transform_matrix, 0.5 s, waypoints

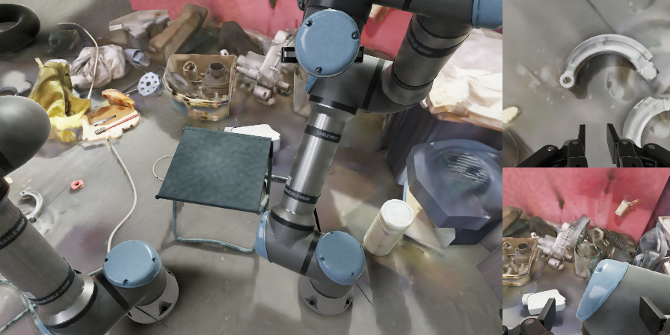R 271 -177 561, 79 -21 -58, -18 -98 11, 88. L 285 731 60, 0 0 -100, -94 -35 0, 27. Camera -341 -3 971, 63 -4 -78, -4 -100 2
right matrix: 0.591 -0.178 0.787 0.271 -0.018 -0.978 -0.208 -0.177 0.807 0.109 -0.581 0.561; gripper: 0.088
left matrix: 0.351 -0.937 -0.001 0.285 -0.937 -0.351 -0.002 0.731 0.001 0.002 -1.000 0.060; gripper: 0.027

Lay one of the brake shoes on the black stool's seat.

left matrix: 0.317 -0.948 -0.001 0.229 -0.948 -0.317 -0.002 0.742 0.001 0.002 -1.000 0.049
